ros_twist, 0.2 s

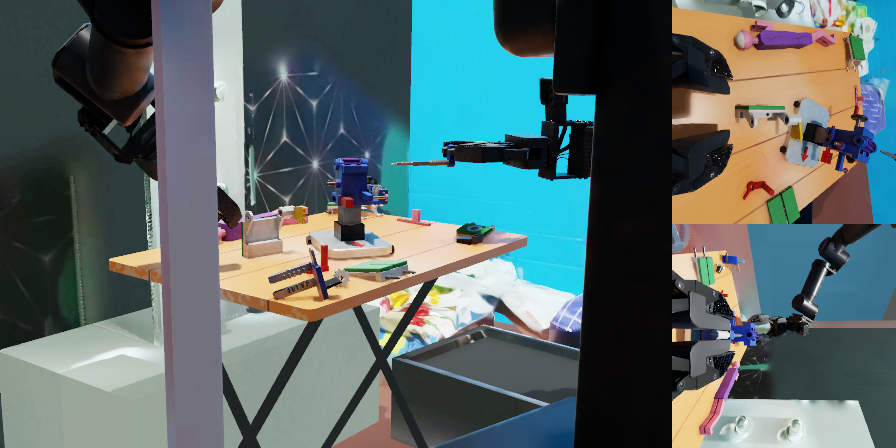R 308 -155 153, 32 95 3, 95 -32 2, 11. L 420 220 64, -2 -68 -73, -100 1 1, 44. Camera -696 858 311, 78 -60 -20, -61 -79 0

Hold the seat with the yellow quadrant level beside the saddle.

right_twist: {linear: {x: 0.000, y: 0.000, z: 0.000}, angular: {x: 0.00, y: 0.00, z: 0.00}}
right_gripper: {position: 0.000}
left_twist: {linear: {x: -0.002, y: -0.004, z: -0.027}, angular: {x: -0.07, y: 0.00, z: -0.02}}
left_gripper: {position: 0.045}
